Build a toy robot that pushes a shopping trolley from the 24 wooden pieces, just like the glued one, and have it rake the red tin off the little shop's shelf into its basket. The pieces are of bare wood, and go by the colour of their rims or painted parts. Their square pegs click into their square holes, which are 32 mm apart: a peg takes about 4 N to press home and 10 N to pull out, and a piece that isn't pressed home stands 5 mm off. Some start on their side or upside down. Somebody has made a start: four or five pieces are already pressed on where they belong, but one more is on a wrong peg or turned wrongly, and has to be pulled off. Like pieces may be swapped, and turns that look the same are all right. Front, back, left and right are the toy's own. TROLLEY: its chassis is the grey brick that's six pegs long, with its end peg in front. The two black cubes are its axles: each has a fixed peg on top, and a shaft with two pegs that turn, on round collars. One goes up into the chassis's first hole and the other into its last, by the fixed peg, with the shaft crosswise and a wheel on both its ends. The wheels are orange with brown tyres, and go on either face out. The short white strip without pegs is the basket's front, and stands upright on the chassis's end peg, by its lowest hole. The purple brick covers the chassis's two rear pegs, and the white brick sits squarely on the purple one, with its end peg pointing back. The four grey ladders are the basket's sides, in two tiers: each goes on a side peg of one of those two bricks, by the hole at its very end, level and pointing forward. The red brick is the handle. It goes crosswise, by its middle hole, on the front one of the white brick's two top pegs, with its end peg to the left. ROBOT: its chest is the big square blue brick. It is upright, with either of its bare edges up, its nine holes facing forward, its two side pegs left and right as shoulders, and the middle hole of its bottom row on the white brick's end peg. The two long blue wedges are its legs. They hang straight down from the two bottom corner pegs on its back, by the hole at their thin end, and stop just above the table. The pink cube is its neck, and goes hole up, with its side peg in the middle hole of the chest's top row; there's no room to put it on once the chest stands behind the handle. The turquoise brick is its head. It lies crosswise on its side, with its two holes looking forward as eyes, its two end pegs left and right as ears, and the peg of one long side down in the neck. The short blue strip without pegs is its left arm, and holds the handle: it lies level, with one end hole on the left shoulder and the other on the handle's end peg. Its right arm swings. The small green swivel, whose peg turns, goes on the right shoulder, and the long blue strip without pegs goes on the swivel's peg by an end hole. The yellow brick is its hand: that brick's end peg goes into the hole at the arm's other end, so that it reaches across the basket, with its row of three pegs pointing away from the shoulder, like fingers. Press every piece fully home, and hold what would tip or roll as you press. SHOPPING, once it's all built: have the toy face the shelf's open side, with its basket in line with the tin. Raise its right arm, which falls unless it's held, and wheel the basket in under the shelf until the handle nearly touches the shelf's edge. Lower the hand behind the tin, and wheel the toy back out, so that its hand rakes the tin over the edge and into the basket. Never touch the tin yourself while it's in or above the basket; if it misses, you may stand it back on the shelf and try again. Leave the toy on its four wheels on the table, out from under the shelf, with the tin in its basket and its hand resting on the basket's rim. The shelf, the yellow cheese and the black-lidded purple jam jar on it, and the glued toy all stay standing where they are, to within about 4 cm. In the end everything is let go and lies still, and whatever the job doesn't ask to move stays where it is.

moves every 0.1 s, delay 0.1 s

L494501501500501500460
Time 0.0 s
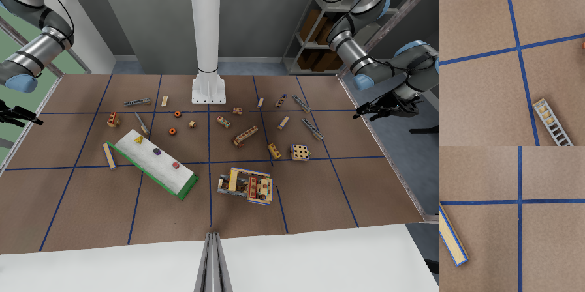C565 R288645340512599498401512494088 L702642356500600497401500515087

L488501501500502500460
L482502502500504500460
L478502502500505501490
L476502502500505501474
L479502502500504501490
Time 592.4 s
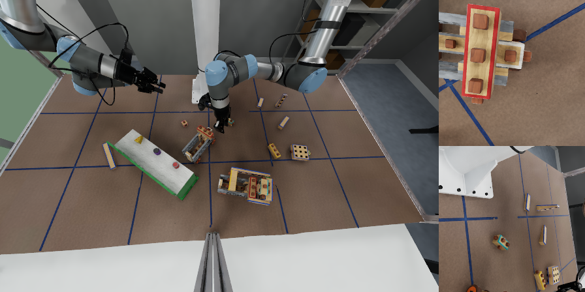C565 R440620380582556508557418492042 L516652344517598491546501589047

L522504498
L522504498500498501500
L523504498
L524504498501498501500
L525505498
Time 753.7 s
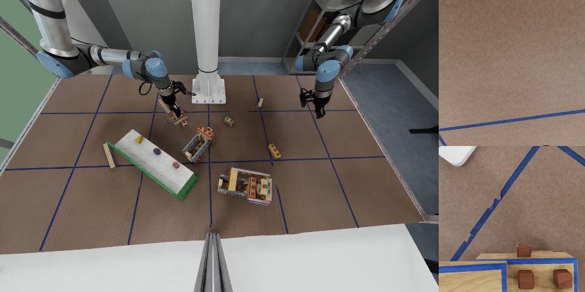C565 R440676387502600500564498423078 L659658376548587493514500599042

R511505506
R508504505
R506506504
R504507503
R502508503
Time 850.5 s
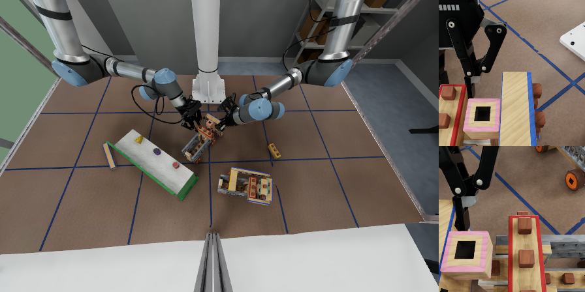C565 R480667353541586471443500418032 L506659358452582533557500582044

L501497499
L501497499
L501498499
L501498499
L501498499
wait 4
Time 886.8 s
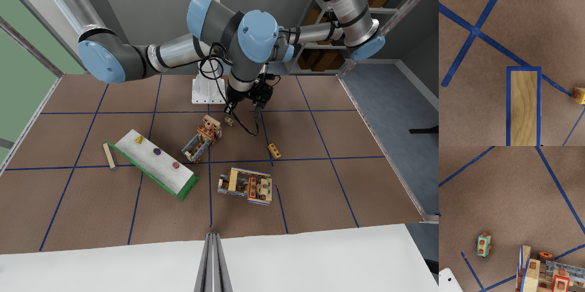C565 R519611344495597525456520412031 L569667401502579439553448433031

R520490498502499502500 L488488483491508497490
R519490498502499502500 L487488482491508497490
R519490498502499502500 L487487482491508496490
R515493499 L487487482491508496490
R511495500 L487487481491509496490
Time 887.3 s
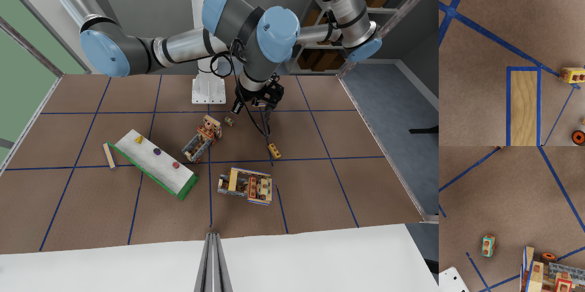C565 R524607343493596527456521413031 L565664396499574432545440434031

R507497501 L487487481491509496490
R504499501 L487487481491509497490
R503500502 L486487481491508497490
R502500501 L489489485493506497490
L489489485493506497490
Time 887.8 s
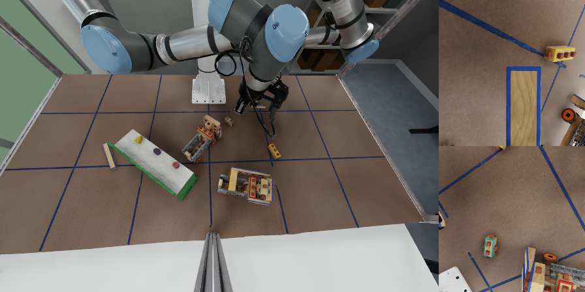C565 R526607343492596528456522413031 L561660391495567426537433436031

L489489484493506497490
L488488483493507497490
L488488482492508497490
L487487481492508497490
L489489484493507497490
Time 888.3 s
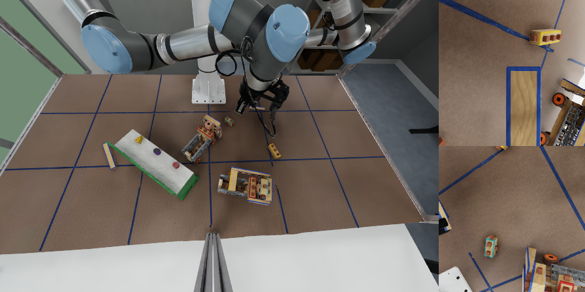C565 R526607343492596528457522413031 L558657386491562422531427439031

L489489484493507497490
L489489484493507497490
L488488483492507497490
L487488482492507497490
L487487481492507497490
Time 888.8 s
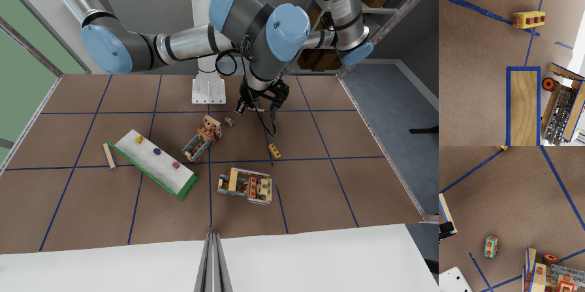C565 R526607343492596528457522412031 L554654382487556418524422442031

L488488483493506497490
L488488483493506497490
L488488483493507497490
L487488482492507497490
L487487481492507497490
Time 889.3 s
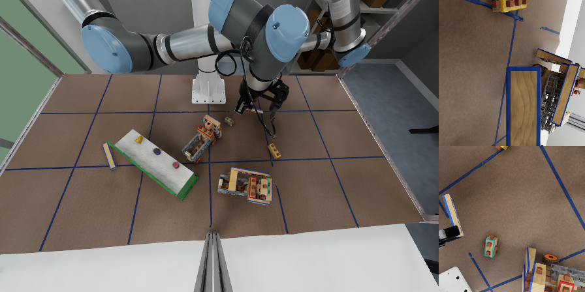C565 R526607343492596528457522412031 L550650376482550415517417448031

L487487481492507497490
L489488483493506497490
L488488483493506497490
L488488483493506497490
L487488482493507497490
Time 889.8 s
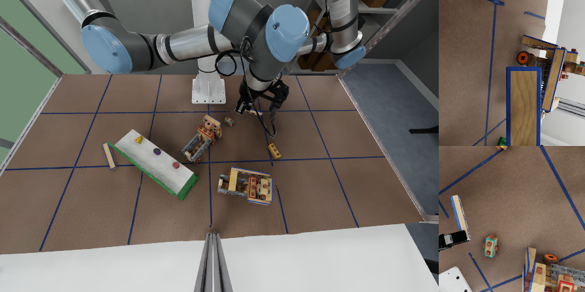C565 R526607343492596528457522413031 L546647372478544413512413453031

L487488482493507497490
L486488482493507497490
L486488482493507497490
L486488482493507497490
L486488482494507497490
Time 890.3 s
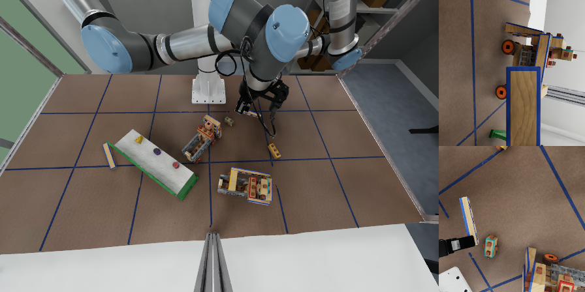C565 R526607343492596528457522413031 L542644366473538412506409459031

L486488482494507497490
L486488482494507497490
L486487482494506497490
L486487482493506497490
L487488483494506498490
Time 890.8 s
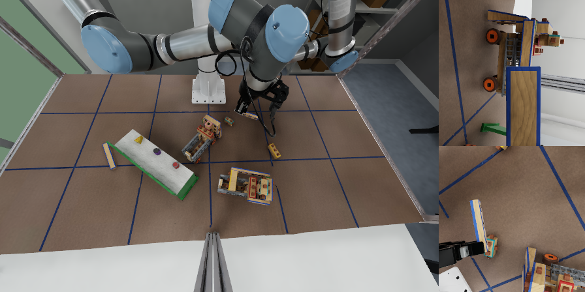C565 R526607343492596528457522413031 L538640361468533411501407464031

L487488483494506498490
L487488483494506498490
L486487483494506498490
L486487483494506498490
L487488484495505498490
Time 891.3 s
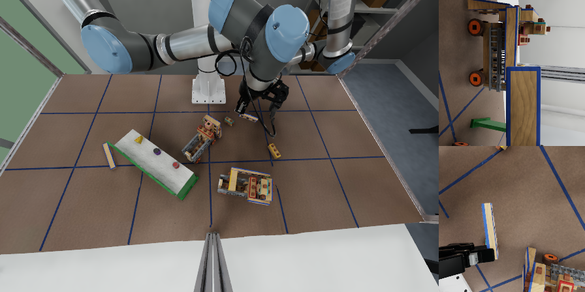C565 R526607343492596528457522413031 L534637356464528411497404471031

L488488485495505498490
L489489486496505498490
L490490487496504498490
L491491488496504498490
L492493491497503498490
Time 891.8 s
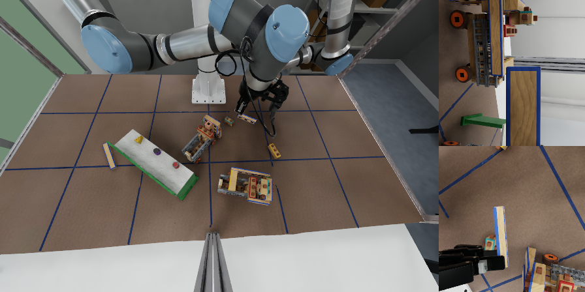C565 R526607343492596528457522413031 L531634352460525412494403475031

L493494492498503499490
L494494493498502499490
L494494493498502499490
L494495493498502499490
L495495493
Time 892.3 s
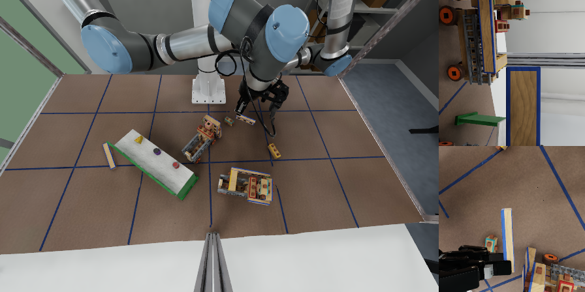C565 R526607343492596528457522413031 L529632350458523412493403478031

L495495494
L495495494499502499490
L496496495
L496496495
L496497496499502499490
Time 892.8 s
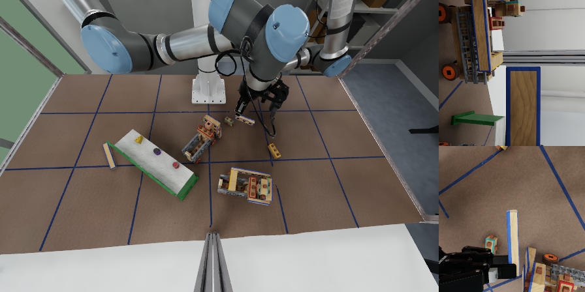C565 R526607343492596528457522413031 L528631348457522412492403479031

L497497496
L497497496
L497497497
L497497497499501500490
L497497497
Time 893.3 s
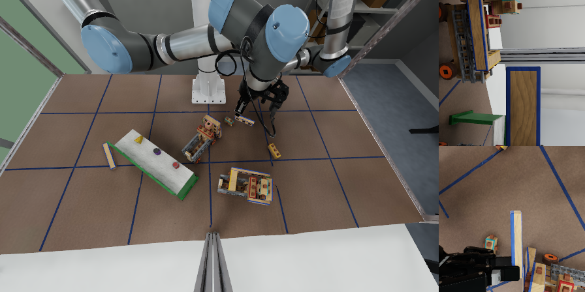C565 R526607343492596528457522413031 L527630347456522413491402480031

L497497497
L497497496499501499490
L497497496
L497497496
L497498497499501499490
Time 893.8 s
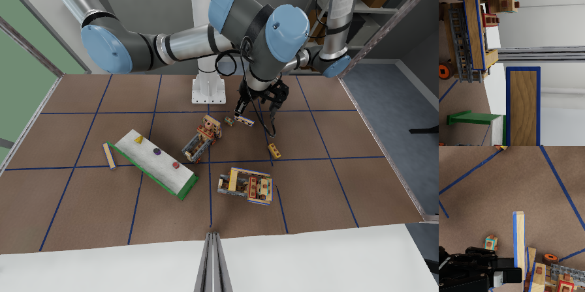C565 R526607343492596528457522413031 L527629347456521413491402481031

L498498498
L499499498
hold
hold
hold
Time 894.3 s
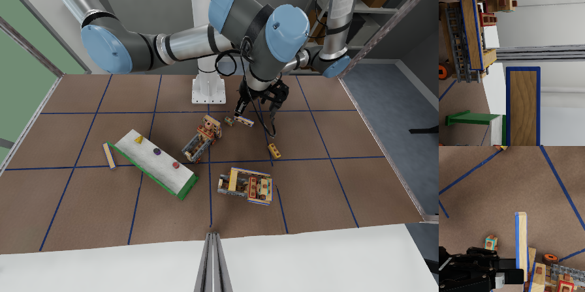C565 R526607343492596528457522413031 L527629346455521413490402482031

hold
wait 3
R504504500
R508509499
R512513498
R515517498
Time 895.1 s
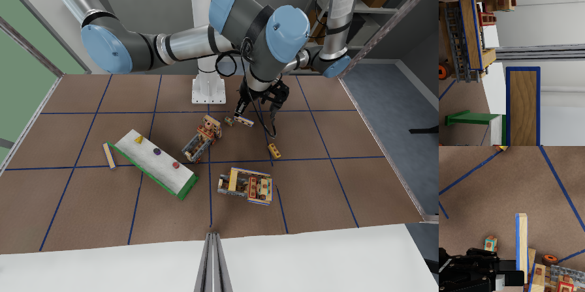C565 R527608343492596527457521413031 L526629346455521413490402482031

R512514499
R512515499
R512516499501499501500
R514517499
R515518498
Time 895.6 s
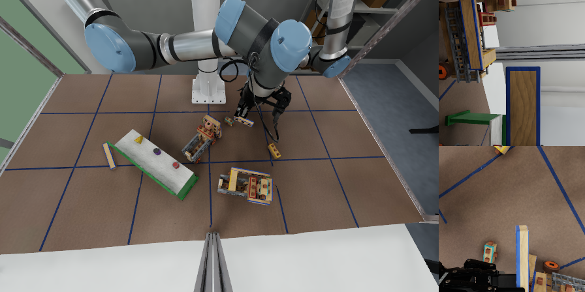C565 R531612342492596528457522412031 L526629346455521413490402482031

R515518498
R513517499
R510517500
R508516502
R505516503
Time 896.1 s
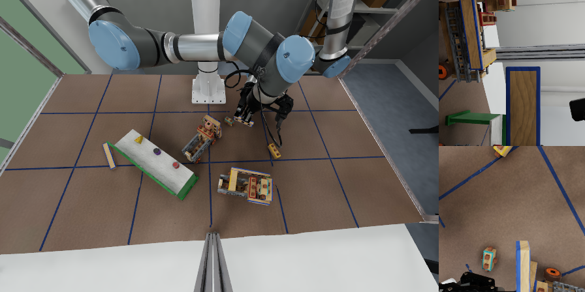C565 R534617341491596528457522412031 L526629346455521413490402482031

R504515503
R503514504
R502514503
R500513503
R500512503
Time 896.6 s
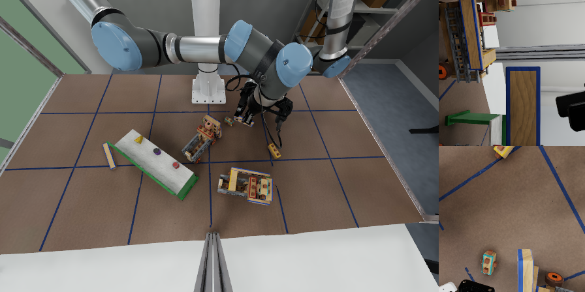C565 R536620342492596528457522412031 L526629346455521413490402482031

R499511503
R499511503
R499511503
R499510503
R499509503
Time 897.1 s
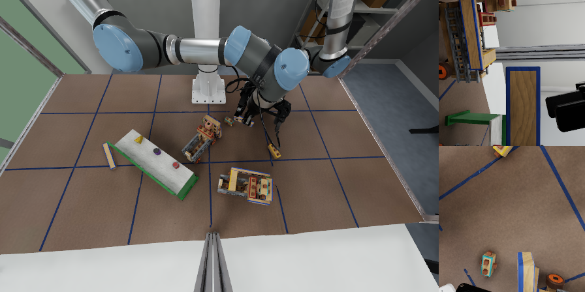C565 R536623342491596528457522412031 L526629346455521413490402482031

R499508503
R499507503
R499507503
R499506502
R499506502
